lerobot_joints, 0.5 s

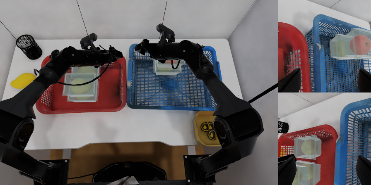R joints 18 100 -82 36 40 6, 426 -80 255, 48 56 -67, 3 -78 -63, 76. L joints -21 100 -78 -43 35 3, 418 49 227, 45 -60 -67, -10 -77 63, 69. Camera -21 -21 902, 39 -4 -92, -3 -100 3
{"right_j1.pos": 17.8, "right_j2.pos": 99.7, "right_j3.pos": -82.3, "right_j4.pos": 35.7, "right_j5.pos": 39.8, "right_j6.pos": 6.1, "right_grip.pos": 76, "left_j1.pos": -21.0, "left_j2.pos": 99.8, "left_j3.pos": -77.9, "left_j4.pos": -42.7, "left_j5.pos": 34.8, "left_j6.pos": 2.7, "left_grip.pos": 69}

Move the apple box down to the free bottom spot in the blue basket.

{"right_j1.pos": 5.2, "right_j2.pos": 102.7, "right_j3.pos": -85.8, "right_j4.pos": 40.8, "right_j5.pos": 52.9, "right_j6.pos": -4.7, "right_grip.pos": 77, "left_j1.pos": -28.1, "left_j2.pos": 110.5, "left_j3.pos": -90.2, "left_j4.pos": -37.4, "left_j5.pos": 32.4, "left_j6.pos": -10.1, "left_grip.pos": 68}
